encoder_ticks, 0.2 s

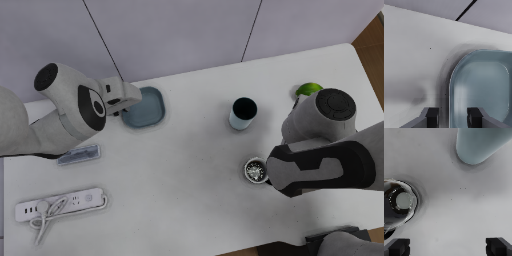R joints 44 6 -25 -166 18 172 -9, 324 -250 96, 0 0 -100, 82 -58 0, 74. L joints 13 40 -24 -124 -19 164 55, 539 191 38, 2 -35 -94, 4 -94 35, 27. Camera 187 39 835, 30 -6 -95, -21 -98 0
2551,2116,1762,154,2254,4005,1950,74,2192,2504,1776,633,1835,3917,2670,27

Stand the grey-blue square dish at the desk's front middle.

2489,2119,1750,168,2242,3986,1836,78,2180,2522,1785,643,1839,3927,2665,28
